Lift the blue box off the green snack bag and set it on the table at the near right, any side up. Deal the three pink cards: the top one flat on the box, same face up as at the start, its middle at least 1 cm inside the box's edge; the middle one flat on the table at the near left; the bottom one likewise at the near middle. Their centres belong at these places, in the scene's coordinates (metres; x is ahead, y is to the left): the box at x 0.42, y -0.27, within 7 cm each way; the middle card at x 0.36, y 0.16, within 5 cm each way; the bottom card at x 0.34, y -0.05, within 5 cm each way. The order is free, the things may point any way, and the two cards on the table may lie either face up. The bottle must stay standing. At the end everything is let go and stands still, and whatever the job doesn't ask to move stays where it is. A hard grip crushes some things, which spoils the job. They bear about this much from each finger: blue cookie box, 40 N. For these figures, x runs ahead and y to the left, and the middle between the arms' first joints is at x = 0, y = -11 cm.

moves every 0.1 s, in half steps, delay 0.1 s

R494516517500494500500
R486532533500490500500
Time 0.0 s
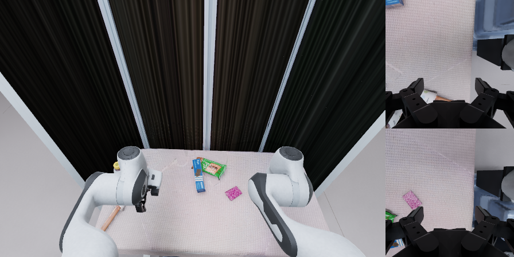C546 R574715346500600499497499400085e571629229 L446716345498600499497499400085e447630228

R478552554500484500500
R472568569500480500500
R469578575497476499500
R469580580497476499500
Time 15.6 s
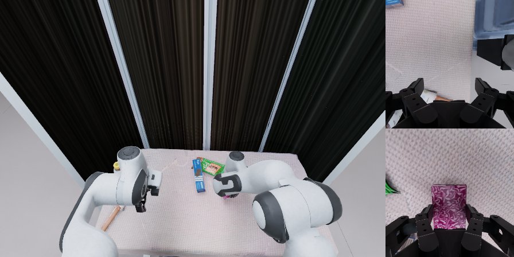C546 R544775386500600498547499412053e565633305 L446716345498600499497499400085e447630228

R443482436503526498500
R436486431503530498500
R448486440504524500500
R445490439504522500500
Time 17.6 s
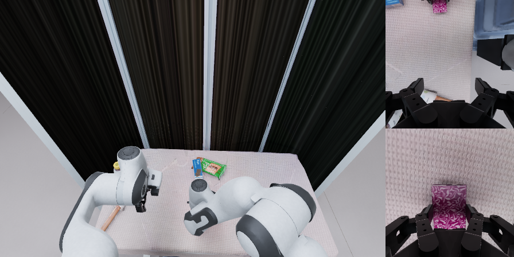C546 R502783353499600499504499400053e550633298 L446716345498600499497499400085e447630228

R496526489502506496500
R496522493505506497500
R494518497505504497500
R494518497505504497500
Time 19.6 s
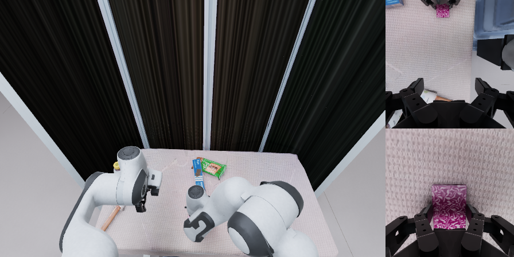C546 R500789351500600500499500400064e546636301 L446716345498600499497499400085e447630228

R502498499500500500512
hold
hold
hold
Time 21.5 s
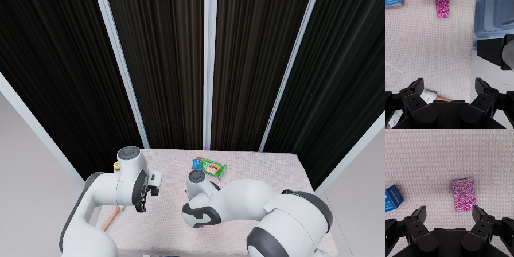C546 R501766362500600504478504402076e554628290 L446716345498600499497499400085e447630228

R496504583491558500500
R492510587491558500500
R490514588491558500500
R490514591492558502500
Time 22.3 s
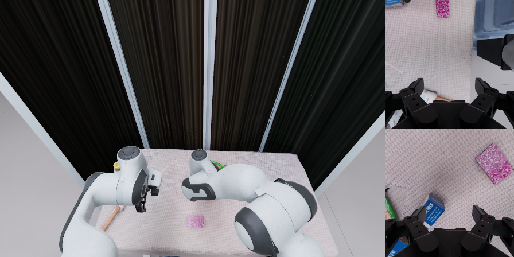C546 R504765387501600504431503428076e551634301 L446716345498600499497499400085e447630228

R485510591492558502500
R483510592490558503500
R482510586490556503500
R482510577491548505500
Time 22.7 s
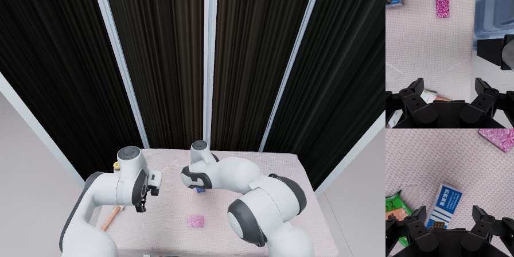C546 R505765400501600504413503451076e548639308 L446716345498600499497499400085e447630228

R479510565493542504500
R480510541492528502500
R478508531492524502500
R478506526492520502500
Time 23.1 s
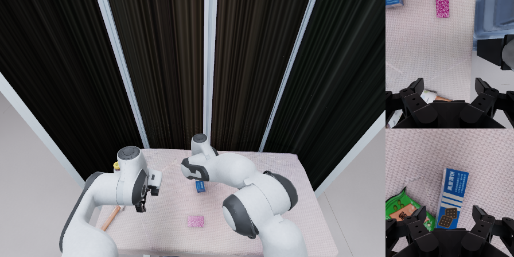C546 R505765410502600504405503469076e546644313 L446716345498600499497499400085e447630228

R479504523493520504500
R481504523493518504500
R481504520491516505500
R482506517491514505500
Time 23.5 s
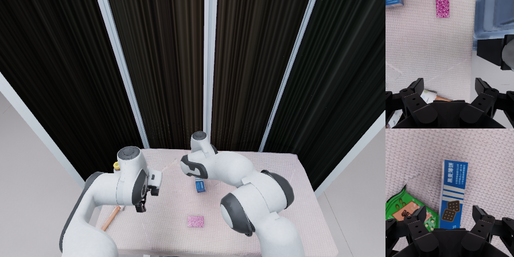C546 R505766414502600504403503478076e545647315 L446716345498600499497499400085e447630228

R481506515491514505500
R480506514493512504500
R482504508493510504500
R480504502493506504500
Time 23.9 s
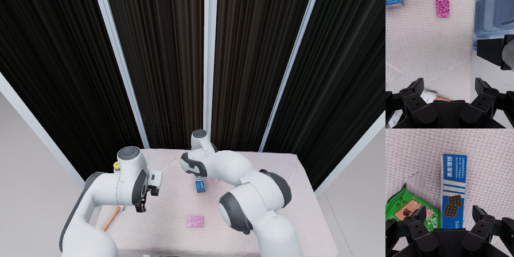C546 R505766417502600504401502483076e544648317 L446716345498600499497499400085e447630228

R482504496492504502500
R481502495490502503500
R481502495491502505500
R482502496493502504500
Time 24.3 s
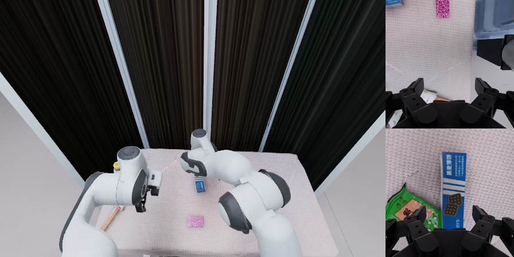C546 R505766417502600502401502485076e544649318 L446716345498600499497499400085e447630228

R485504497495500503500
R490504499
R495502498
hold
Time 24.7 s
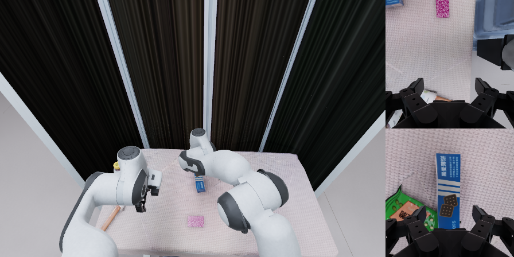C546 R503766417500600500401501486076e543650318 L446716345498600499497499400085e447630228

hold
R504498500
hold
hold
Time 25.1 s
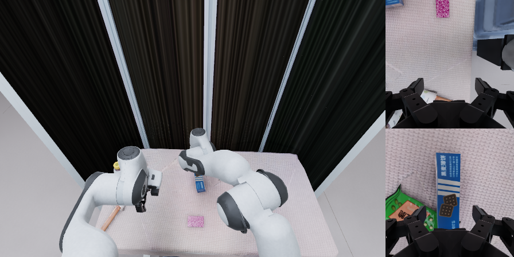C546 R503766417500600500401500485076e542650318 L446716345498600499497499400085e447630228

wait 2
R498506501506502490500
R495514503513502479500
R494528506518502471500
R493540508521502468500
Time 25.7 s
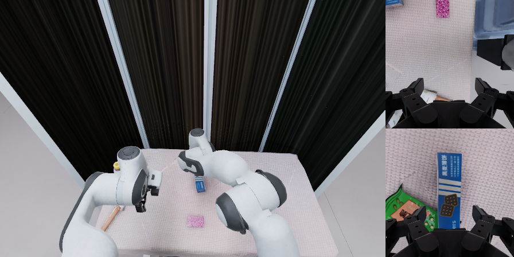C546 R503767417504600502401505485076e541651318 L446716345498600499497499400085e447630228

R496560514517502477500e437538494
R506576522514502485500e443548505
R512568525512504493500
R510556526510504497500
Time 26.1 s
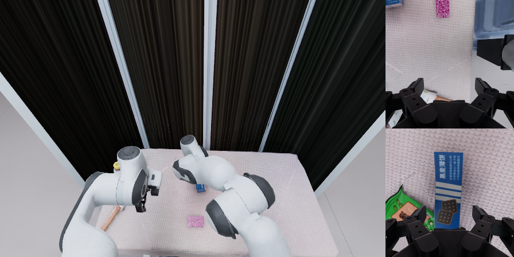C546 R502774416516599506403516485076e534654316 L446716345498600499497499400085e447630228

R507534524507504501500
R500514521507502501500e485516502
R495504516506502503467e487510498
R494502513505500502467
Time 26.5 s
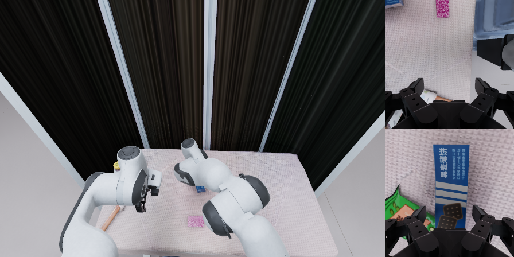C546 R504779418517598507403518486075e531658318 L446716345498600499497499400085e447630228

R493504511505500502470
R494506510505500502479
R496508509505500502488
R499506507
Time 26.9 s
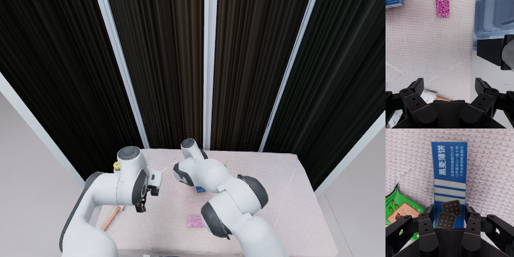C546 R503779418516598509402517487045e530658317 L446716345498600499497499400085e447630228

R500508504
R501506502
R503506501
R502506499
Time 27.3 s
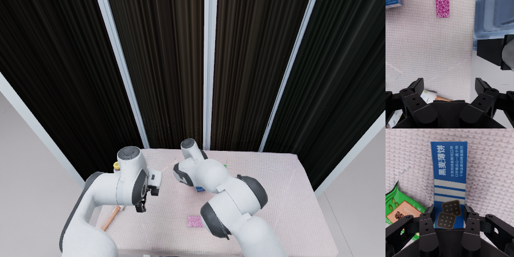C546 R503779419516598510402517487043e530659317 L446716345498600499497499400085e447630228

R502506499
R502506499
R501506497
R501504497
R501502497
R502498496
R502496496
R502480496e486496483
R502466496e484488477
R502422495
R500382491
